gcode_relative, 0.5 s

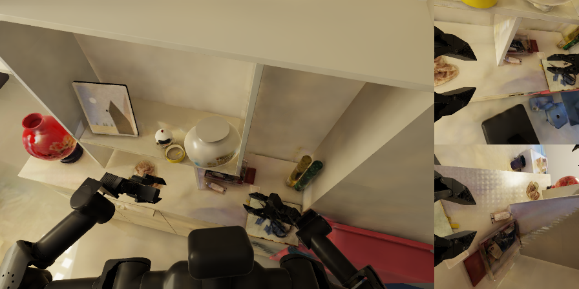R 366 -160 71, 46 70 -54, 83 -55 0, 52. L 359 225 255, 19 -42 -89, -90 29 -33, 55. Camera 12 -1 1268, 49 -1 -87, -2 -100 0

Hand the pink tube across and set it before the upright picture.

T1 G91 G1 X34.7 Y52.7 Z5.3 A-1.1 B0.5 C4.0 S53.4
T2 G91 G1 X0.0 Y0.0 Z0.0 A0.0 B0.0 C0.0 S54.9
